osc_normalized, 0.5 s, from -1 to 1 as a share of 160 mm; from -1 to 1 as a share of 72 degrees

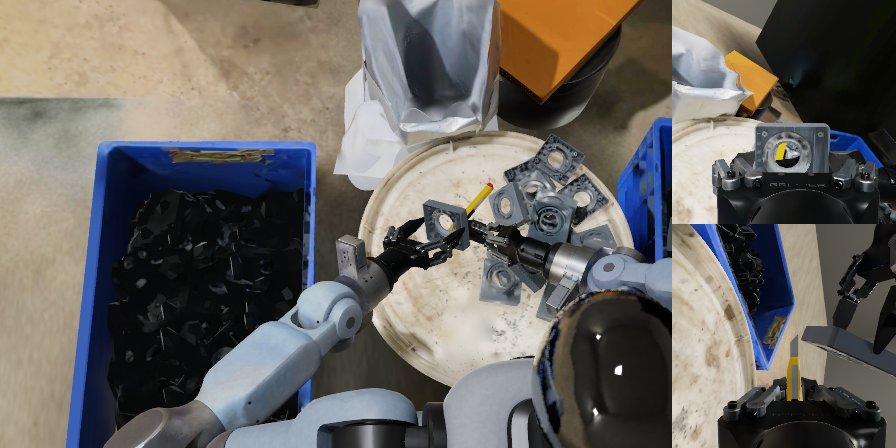R 451 30 166, 48 82 -32, 21 24 95, 16. L 430 68 227, 64 -67 -38, -45 -73 52, 80. Camera -153 253 1718, 36 0 -93, 0 -100 0

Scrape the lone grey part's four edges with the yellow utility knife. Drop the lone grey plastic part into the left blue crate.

[0.060, 0.049, 0.015, 0.000, 0.000, 0.000, 1.00, -0.002, -0.004, 0.001, 0.109, -0.118, -0.071, 0.23]
